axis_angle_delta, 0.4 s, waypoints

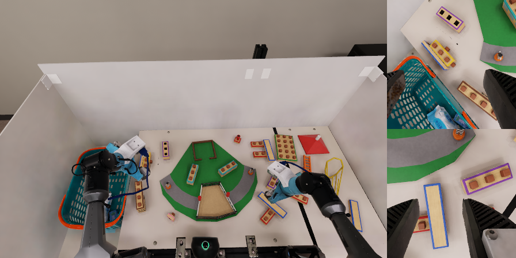R 231 -249 114, 29 14 -95, 58 -82 6, 51. L 314 295 229, 52 -14 -84, -65 -71 -28, 92. Camera -80 70 905, 63 0 -78, -2 -100 -1

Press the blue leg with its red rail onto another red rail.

right position: -1.5 0.5 -4.0; rotation: 0.02 0.68 0.73 8.2; gripper: 5.0
left position: 3.0 0.3 -2.2; rotation: 0.54 0.22 -0.81 11.3
